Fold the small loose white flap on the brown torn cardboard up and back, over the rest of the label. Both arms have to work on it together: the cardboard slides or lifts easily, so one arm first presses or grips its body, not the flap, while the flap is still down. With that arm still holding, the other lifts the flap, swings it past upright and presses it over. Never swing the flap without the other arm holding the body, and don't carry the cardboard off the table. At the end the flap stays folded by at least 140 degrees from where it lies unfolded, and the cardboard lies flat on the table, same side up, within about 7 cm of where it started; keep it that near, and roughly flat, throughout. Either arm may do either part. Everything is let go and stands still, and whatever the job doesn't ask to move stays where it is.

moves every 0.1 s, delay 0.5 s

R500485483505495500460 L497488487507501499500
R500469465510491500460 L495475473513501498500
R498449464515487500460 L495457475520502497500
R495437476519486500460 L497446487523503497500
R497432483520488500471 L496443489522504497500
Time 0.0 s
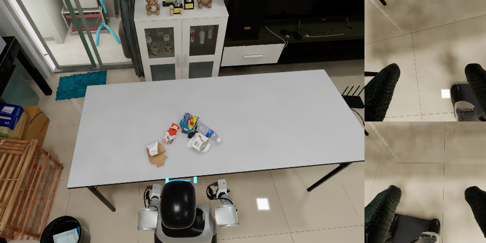C555 R550836361478567571597515516074e552767302 L459851357487577562597522493074e464774304

R498430487520490501488 L496442488520503496500
R499427497519491502500 L497440492519503496500
R500425503518493502500 L497439494517502496500
R491429511515494501500 L494439497515502497500
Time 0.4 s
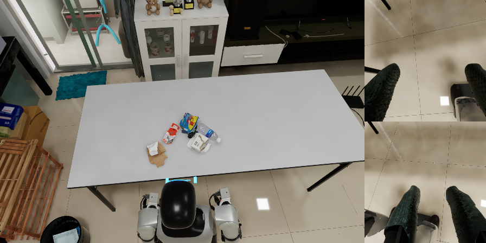C555 R551828347471562573595514527020e554766283 L456845345488570570598520496074e463775284

R481434516513494501500 L494439500513501497500
R473450518509494500500 L495446503510501497500
R469466517504494500500 L496454504508501498500
R467476515501495500500 L496460504506501499500
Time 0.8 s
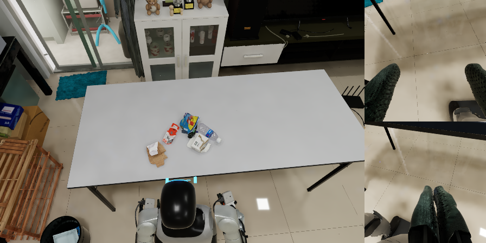C555 R549806341460546579590508542000e556760269 L456827339494554584599517497074e461769268

R478486509500496499500 L496473502504500499500
R477490509499497498500 L496474503503501499500
R472492512499496498500 L495472505503501499500
R464491516499495498500 L495466506503502499500
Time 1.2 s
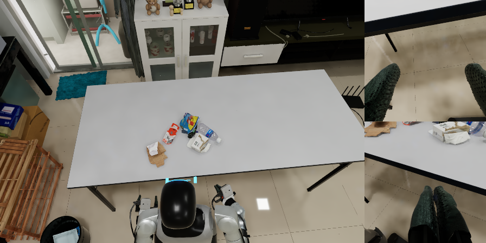C555 R542786346452534581587502550000e557757265 L454808339497542591599513497074e460762259

R475495509498497499500 L496475504
R475498509497497499500 L496476508501502500500
R471498511497497498500 L495475512501503500500
R463496515497495498500 L494471516501504500500
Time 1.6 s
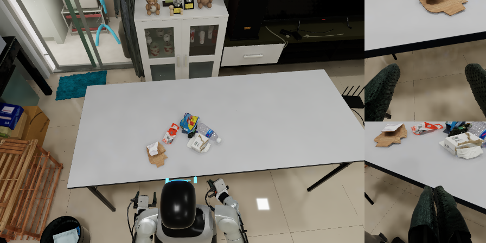C555 R532781351448534578584501555000e558759269 L453798341499536593599512497074e459759257

R475499508497497498500 L495479511
R475502508497497498500 L494485515498504501500
R471502512497497498500 L493488521497505502500
R463501516497495498500 L492487528496507502500
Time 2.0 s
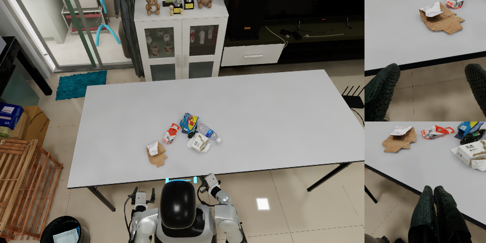C555 R522779356445536575581501559000e557764277 L452788344501534594599510495074e456758256

R475504510497497498500 L493493517497504501500
R475506510496497497500 L494498518496503501500
R471505513497496498500 L494501523495504502500
R463504517497495498500 L494500531494506503500
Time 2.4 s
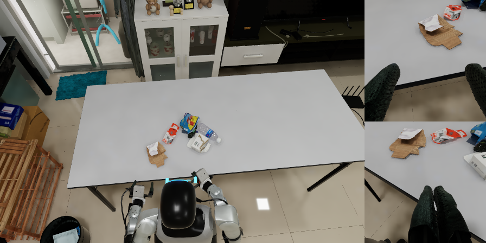C555 R512778360442539571577500563000e554767286 L451781350507533594599510489074e450759260

R476506511497497498500 L493504519494504502500
R476508512497497497500 L496507519494503501500
R473509516497496497500 L498508524495503502500
R467508519497495497500 L498506530495504503500
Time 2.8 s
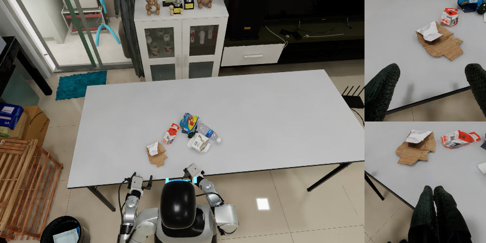C555 R501779365439543567574500567000e549769296 L451778359513535593598511482074e443762270

R476507514498497498500 L497508520495503502500
R481508511499498499500 L497508516496502502500
R484507512499498500500 L498506514497501502500
R484505513500498500500 L498504515498501502500
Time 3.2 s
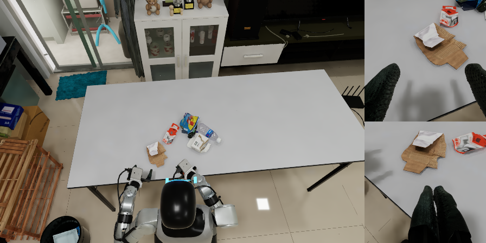C555 R492781370437547562571500571000e543768305 L450779368518540590596511475074e438763281

R487504511500498500500 L496504513498500503500
R488502508 L495502511499500503500
R490499508500499501500 L495500509
R490498507 L494499508500500502500
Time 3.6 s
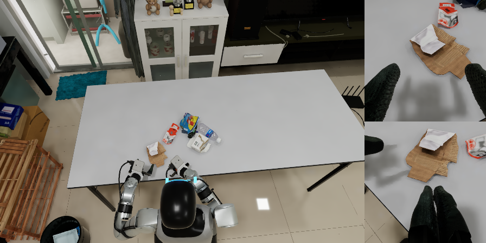C555 R483785375436551558567500574000e537765312 L452781376523545587595510470074e436763291

R491497507500499501500 L495498509
R490497506 L495497509501500502500
R490497506 L495497509
R491496504 L495496507
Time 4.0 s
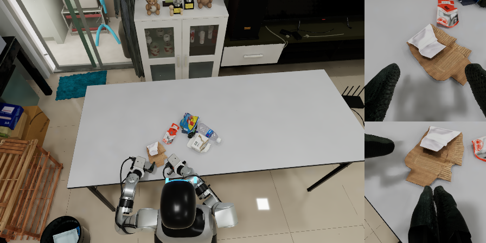C555 R480788378436553556566500575000e534763316 L453783380524547585594510468074e436763296

R493494503 L494494505
R495492503 L495494503
R495491502 L495493503
R495491502 L495493503
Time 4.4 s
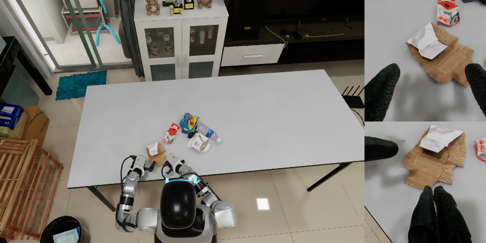C555 R478789379437554555565499576000e533762318 L453785382525549584594510466074e436763298

R496493501 L495493503
R497495501 L495493503
R498497501 L496494503
R499498501 L497496502
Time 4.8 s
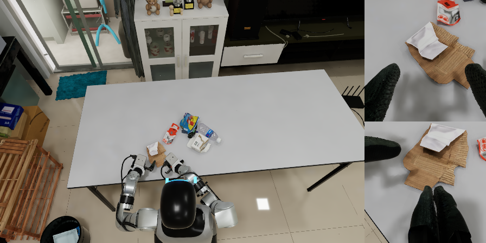C555 R477790380437555555565500576000e532762319 L453785383525549583594510466074e436763299

L499498501
hold
hold
hold
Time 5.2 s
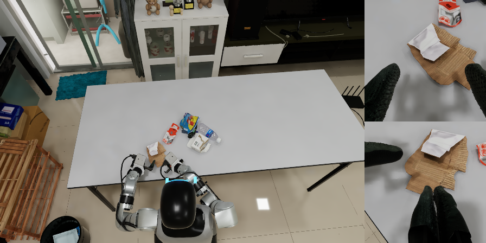C555 R476789380436553555565500576000e532761319 L452784383524549584594511467074e436763300

hold
R493512505498501498500 L501507505498497500500
R486523511497503497500 L502514510497493499500
R486526511497504497500 L502517510496493499500
R495525507498503498500 L503522509495493499500
R500519503 L502522510496493499500
R501514502 L504523511496494498500
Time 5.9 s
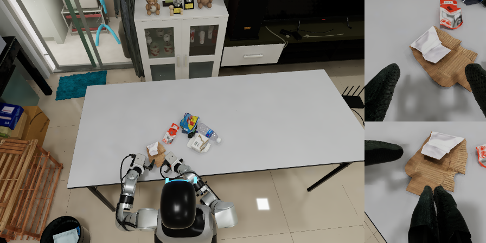C555 R475788381435553555565500576000e531761320 L452783384524548585594512467074e436763300

R500508501 L502516506497496500500
R501506501 L503513505498498500500
R501505500 L504512504
R501504500 L505512505499499500500
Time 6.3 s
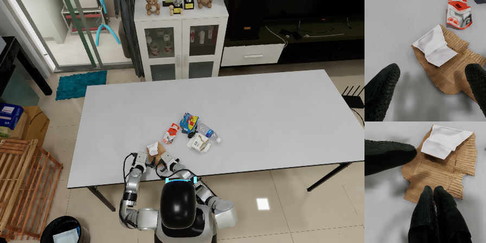C555 R471795384438555556567500574000e526756323 L453788388517550585596509475074e440765304

R501503499 L505511504
R501504499 L505510504499499500500
R502505499 L505509503
R502506499 L505509504
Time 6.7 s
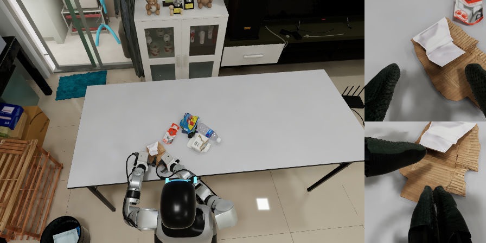C555 R471798384438556556567500574000e525755324 L453793391513552584598508480074e443766306

R502506498 L505507503
R503506498 L505505502
R503505498 L506503500
R503505498 L506501500
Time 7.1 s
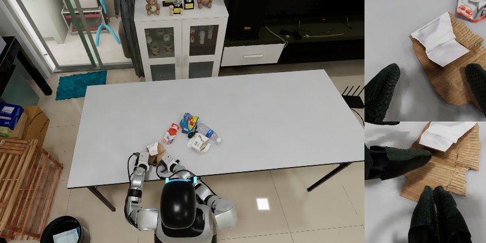C555 R471798384438555556567500574000e525755325 L453796392512553584598507482074e444767308

R503506498 L506501500
R503505498 L505501500
R503505498 L504500500
R503505498 L502500500
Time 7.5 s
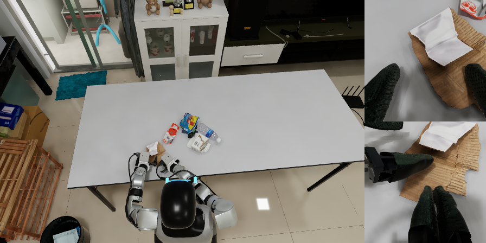C555 R471798385438554557567500574000e525754325 L453798393511553584598508483074e445767309

R503505499
R503504499
R502504499 L499501504
R502504499 L497503507
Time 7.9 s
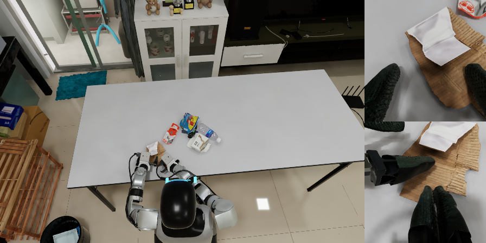C555 R471798385438554557567500574000e525754325 L454798393511553584598507482074e445767309

R502504499 L495504509
R502504499 L495504509
R502503499 L495502509
R502504498 L496501509
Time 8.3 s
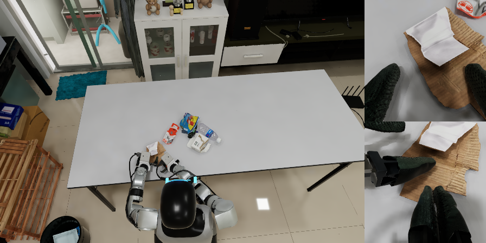C555 R471798385438554557567500574000e525754325 L454798393512553584598508482074e446767309

R502503498 L495496508
R502503499 L495491508
R502504499 L494488509
R502504499 L492487511
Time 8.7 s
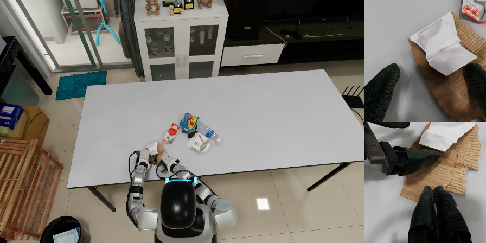C555 R471798385438554557567500574000e525754325 L453798397512552584598508482074e446766312

R502503499 L490491514
R502503499 L488496515
R502503499 L488503515
R502504499 L488507514
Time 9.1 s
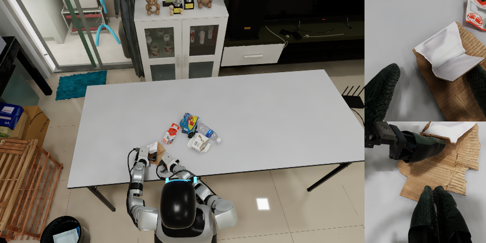C555 R471798385438554557567500574000e525754325 L452796400512552585598508481074e446764316

R502503499 L492508509
R502503499 L495507504
R502503499 L498497498
R502503499 L500487495
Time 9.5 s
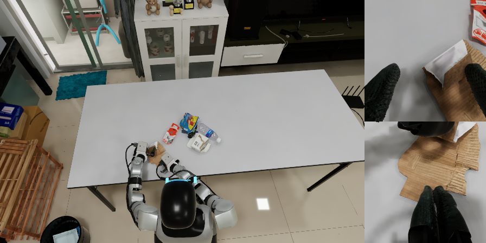C555 R471798385438554557567500574000e524754325 L449792406512552584598507481074e446760321

R502503499 L502479483
R502503499 L503475474
R502503499 L504479480
R502503499 L504484493
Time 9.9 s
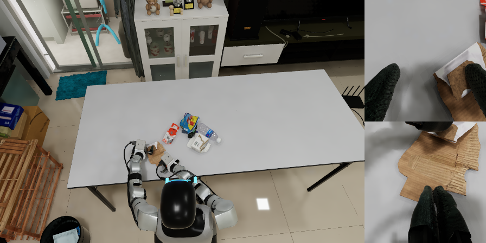C555 R471798385438554557567500574000e524754325 L447794409512553584598507482074e447758324

R502503499 L500493500
R502503499 L497498500
R502503499 L497498500
R502503499 L497498500
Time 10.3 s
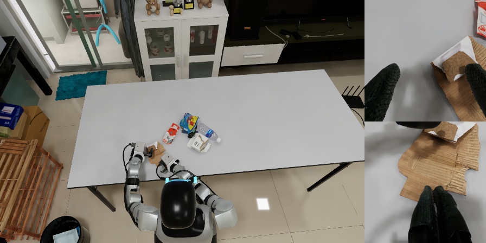C555 R471798385438554557567500574000e524754325 L447789402511554583598509481074e444760319

R502503499 L498498500
R502504499
R502503499
R502503499
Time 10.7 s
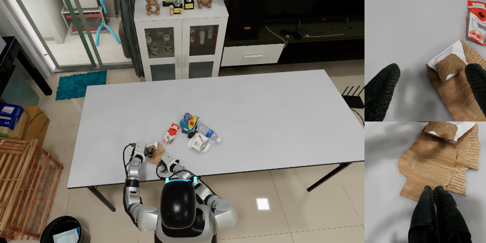C555 R471798385438554557567500574000e524754325 L448787401512553584598508481074e443761317

R502503498
R502487499498501499540 L495492490501499499500
R502471499499500499540 L490483480
R510462495501500500540 L489476477503500499500
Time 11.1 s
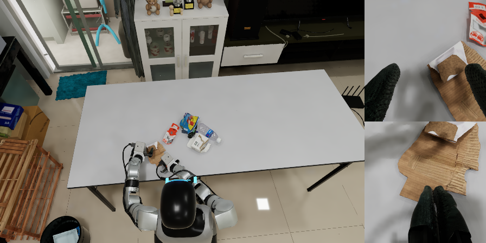C555 R471798385438554557567500574000e525754325 L448786401512553584598508481074e442761317

R512454494506499504540 L492476480503501499500
R512456492507498504531 L493480484503501499500
R505464496507498504516 L495487489
R503469497507498503500 L496490491
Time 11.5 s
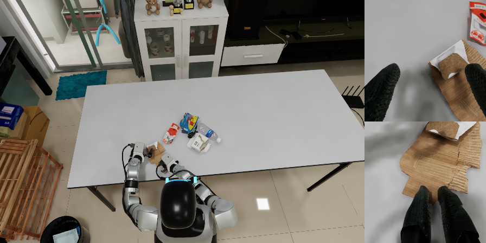C555 R472798383439557555568502573020e525756324 L446785399511553584598508482074e441761315

R504474497506499503500 L496492491
R506475498506499503500 L495492491501499499500
R504476498506499503500 L496493492
R503478499505499503500 L496495494
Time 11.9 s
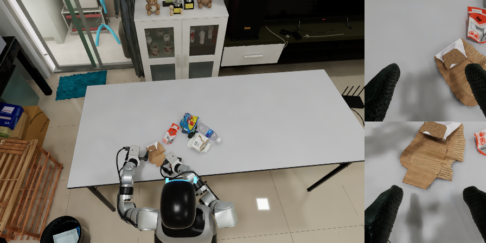C555 R478790380440558555569502573071e531761319 L443778392511551586598508482074e437761309

R501480500505499503500 L496496495
R501482501505499503500 L496497495
R502483500505500503500 L497497494
R502482500505500503500 L497498494
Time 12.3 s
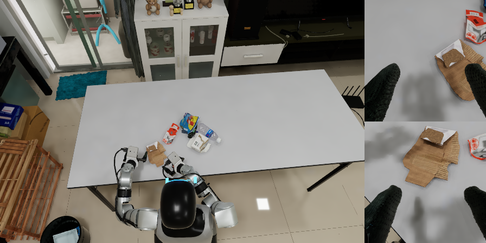C555 R481785378439556556568502573073e534763317 L442775390512549586598508482074e436760307

R500483500504499502500 L497498496
R499486502504499502500 L497500497
R497488503504499502500 L498501498
R496487504505499503500 L498502498
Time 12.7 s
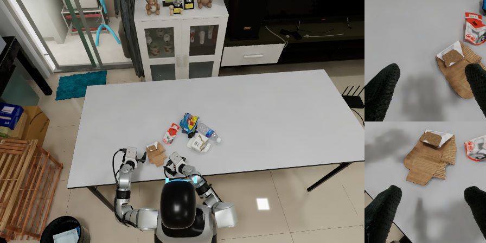C555 R483782377438555556568502573073e535763316 L441773388512549587598507483074e435760306

R496488504505499503500 L498502499
R496488504505499503500 L498502499
R497490503504500502500 L498501499
R498494502
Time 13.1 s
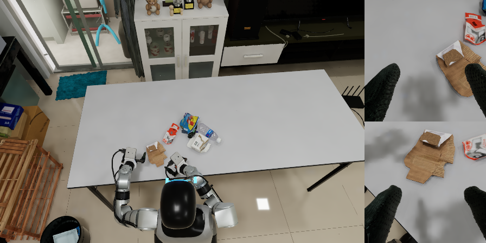C555 R484781376438555556568502573073e536764316 L440772387512549587598507483074e434760305

R499496501
R499498501
hold
hold
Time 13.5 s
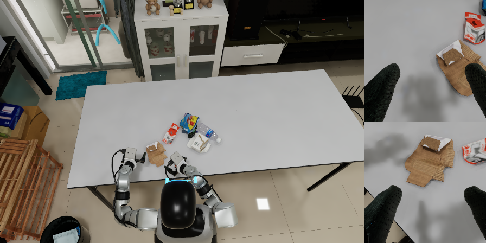C555 R484779376437553557568501574073e536764316 L440772387512549586598507483074e434760305

hold
hold
hold
hold
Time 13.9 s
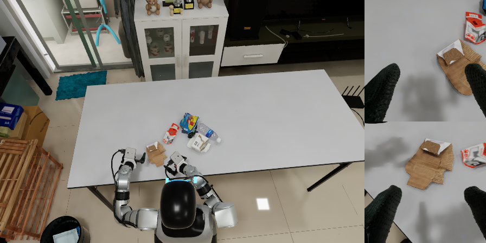C555 R483778376436551558567501574073e536764316 L440773387511549586598507483074e434760304

hold
hold
hold
hold
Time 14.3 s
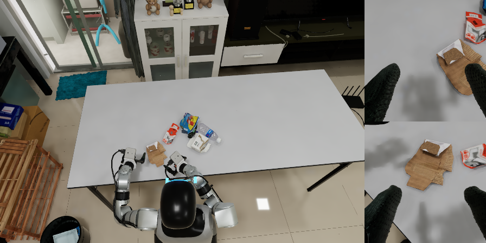C555 R483778376436551558568500574073e536764316 L440773387511549586598507483074e434760304

hold
hold
hold
hold
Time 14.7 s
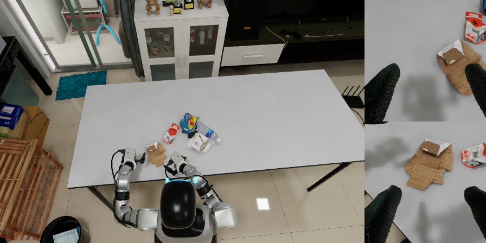C555 R483778376437551558568500574073e536764316 L440773387511549586598507483074e434760304

done
